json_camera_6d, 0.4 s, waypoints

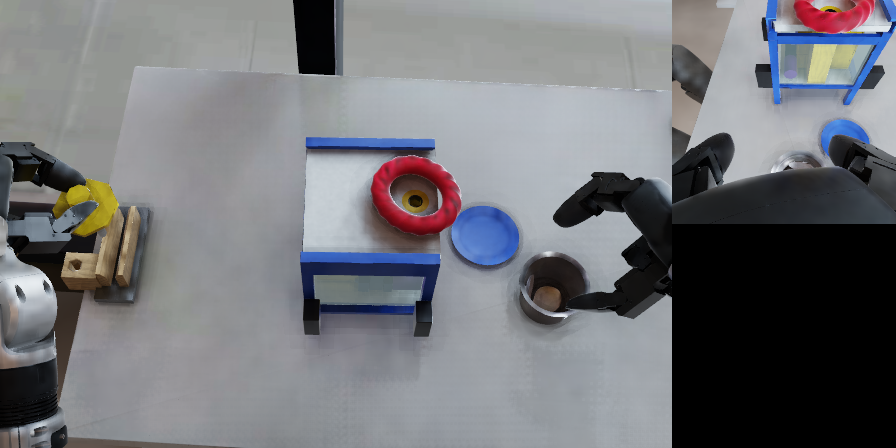R 205 29 715, -75 33 58, 0 -87 49, 69, tips -20 43 130, -22 123 124, -50 42 52. L -224 -22 714, 63 6 77, -47 -76 44, 19, tips -7 62 120, -3 92 122, 41 35 57. Camera 773, -1 -49 -87
{"right": {"position": [0.205, 0.029, 0.715], "rotation": [-0.667, -0.367, -0.649, 0.000, -0.870, 0.493], "gripper": 0.069, "thumb": [-0.020, 0.043, 0.130], "index": [-0.022, 0.123, 0.124], "middle": [-0.050, 0.042, 0.052]}, "left": {"position": [-0.224, -0.022, 0.714], "rotation": [-0.620, 0.642, 0.452, -0.468, -0.764, 0.443], "gripper": 0.019, "thumb": [-0.007, 0.062, 0.120], "index": [-0.003, 0.092, 0.122], "middle": [0.041, 0.035, 0.057]}}

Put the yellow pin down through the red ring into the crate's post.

{"right": {"position": [0.205, 0.029, 0.715], "rotation": [-0.667, -0.367, -0.648, -0.001, -0.870, 0.494], "gripper": 0.075, "thumb": [-0.020, 0.043, 0.130], "index": [-0.022, 0.123, 0.124], "middle": [-0.050, 0.042, 0.051]}, "left": {"position": [-0.068, -0.056, 0.656], "rotation": [-0.715, 0.463, 0.524, -0.197, -0.853, 0.484], "gripper": 0.000, "thumb": [-0.007, 0.062, 0.120], "index": [-0.003, 0.092, 0.123], "middle": [0.041, 0.035, 0.057]}}
